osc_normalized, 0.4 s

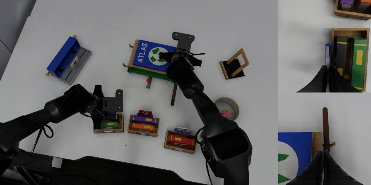R 536 -97 143, 68 -3 -73, -5 -100 0, 0. L 286 134 102, 21 -13 -97, -96 -22 -18, 2. Camera 30 -37 944, 38 7 -92, 19 -98 0

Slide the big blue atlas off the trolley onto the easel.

[-0.008, 0.017, -0.174, 0.001, 0.017, -0.013, 1.00, 0.000, 0.000, 0.000, 0.000, 0.000, 0.000, 1.00]
